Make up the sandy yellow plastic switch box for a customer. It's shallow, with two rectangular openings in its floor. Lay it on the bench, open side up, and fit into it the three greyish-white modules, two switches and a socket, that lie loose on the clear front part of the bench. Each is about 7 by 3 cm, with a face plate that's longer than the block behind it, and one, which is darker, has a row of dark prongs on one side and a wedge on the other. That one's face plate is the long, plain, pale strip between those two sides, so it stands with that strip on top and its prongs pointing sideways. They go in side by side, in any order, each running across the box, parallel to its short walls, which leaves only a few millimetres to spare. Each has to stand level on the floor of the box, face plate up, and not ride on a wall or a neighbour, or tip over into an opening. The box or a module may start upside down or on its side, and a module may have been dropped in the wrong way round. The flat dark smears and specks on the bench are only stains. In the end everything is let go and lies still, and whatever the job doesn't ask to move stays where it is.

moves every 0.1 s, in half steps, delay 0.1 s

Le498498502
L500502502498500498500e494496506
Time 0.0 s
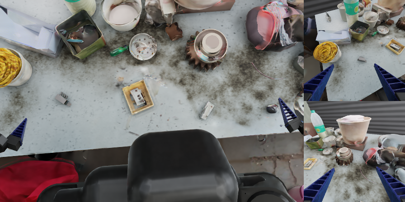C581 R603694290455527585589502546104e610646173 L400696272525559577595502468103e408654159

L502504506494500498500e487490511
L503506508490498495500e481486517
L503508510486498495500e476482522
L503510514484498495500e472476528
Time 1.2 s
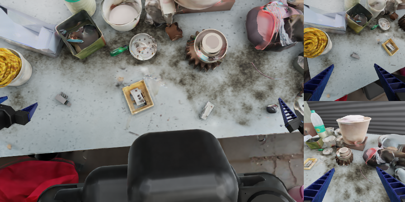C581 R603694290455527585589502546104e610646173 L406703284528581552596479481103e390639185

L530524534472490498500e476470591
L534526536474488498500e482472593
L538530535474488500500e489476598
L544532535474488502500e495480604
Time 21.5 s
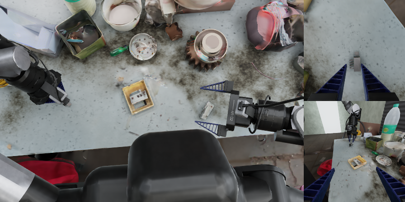C581 R533712279402519511511496599104e623681209 L420744291527594481444499417038e402631256

R444550442516444475500e501510600
R464556445516446471500e497500600
R485562457518448465500e494492596
R506562468520452463500e492484590
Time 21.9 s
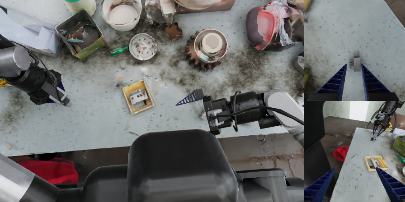C581 R522725266413542473465486592104e623682231 L420744291527594481444499417038e402631256

R523562482523456461500e490474584
R538562495521462459500e489468577
R548554507523466461500e489464569
R555548520523470461500e488462561
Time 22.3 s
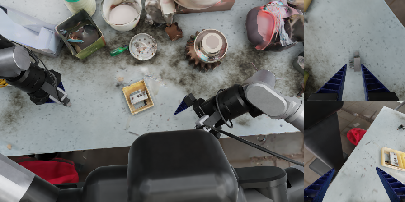C581 R528736264435565461439486578104e621678246 L420744291527594481444499417038e402631256

R560540530523474461500e486462555
R562530536520478465500e489462545
R561524540520482469500e489462537
R557518542518486471500e492466530
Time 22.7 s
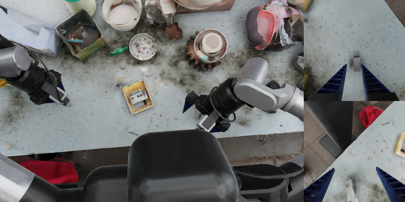C581 R539744270461585463423492563104e619671256 L420744291527594481444499417038e402631256

R552510538516488475500e492470526
R542504533513492481500e495476518
R532502526509496485500e497482512
R519500515505498492500e497488508
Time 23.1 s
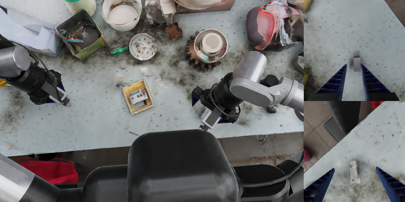C581 R548746277478593470418499557104e617666261 L420744291527594481444499417038e402631256

R510500507e500494502
R506500502
hold
hold
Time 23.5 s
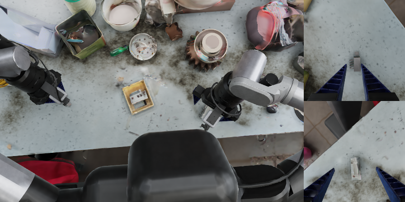C581 R550746278480594471417500556104e617665261 L420744291527594481444499417038e402631256

hold
hold
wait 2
R500506500500498498460
R500510500500498498460
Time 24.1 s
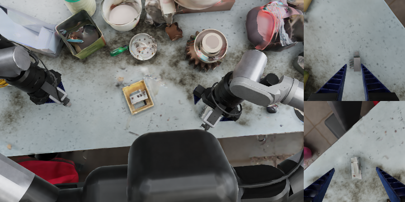C581 R551746278481594471417500556091e617665262 L420744291527594481444499417038e402631256

R494512500500498500460
R492510499498498502472e493486512
R492510497498498502484e493480514
R502508502500498498495
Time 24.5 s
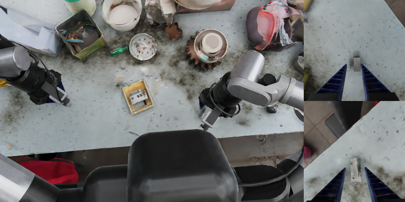C581 R550748278481594471417500555046e616664263 L420744291527594481444499417038e402631256

R502504500
R498504500
R498506500
R496508500e495486508
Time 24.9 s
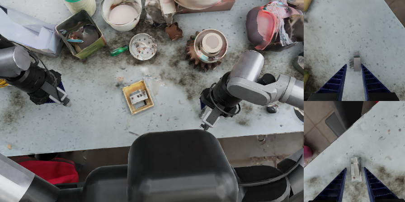C581 R551749278482594471417501555044e616662264 L420744291527594481444499417038e402631256

R494508498e495486510
R502506500
R502506502
R500506502
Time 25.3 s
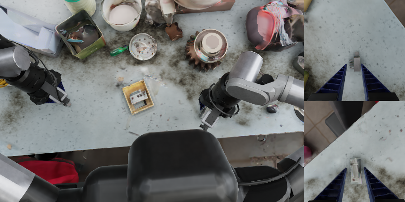C581 R550751278482594470416501555044e615661264 L420744291527594481444499417038e402631256

R498508500
R498508498
R496508498e496492506
R494506498e495490508
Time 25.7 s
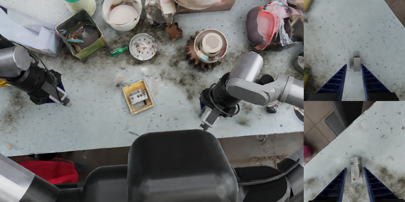C581 R550752278482594471417501555044e615661264 L420744291527594481444499417038e402631256

hold
hold
hold
hold
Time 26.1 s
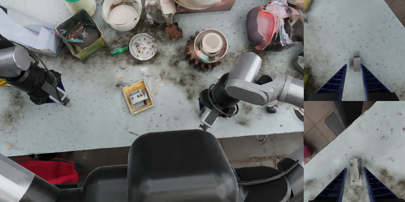C581 R550752278482594470416501555044e615660265 L420744291527594481444499417038e402631256

R500500500500500500460
R500500500500500500460
R500500500500500500470
R500500500500500500474
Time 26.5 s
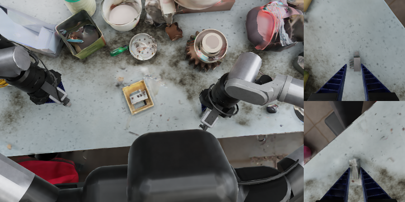C581 R550752278482594470416501555027e615660265 L420744291527594481444499417038e402631256

R500500500500500500474
R500500500500500500474
R500488500
R500476500
R500470500
R500470500
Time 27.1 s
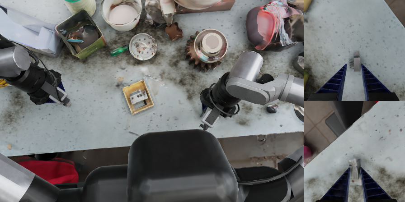C581 R550749278482594470416501555027e615659265 L420744291527594481444499417038e402631256

R500470500
R500476502
R500476500
R500472500e502470500
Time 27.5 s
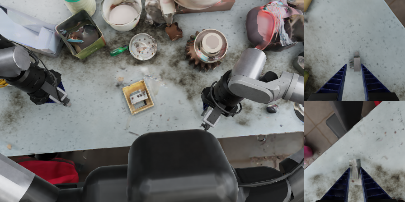C581 R550744278482594470416501555027e616656265 L420744291527594481444499417038e402631256

R498468500e500468500
R500470500
R502472498
R500478500
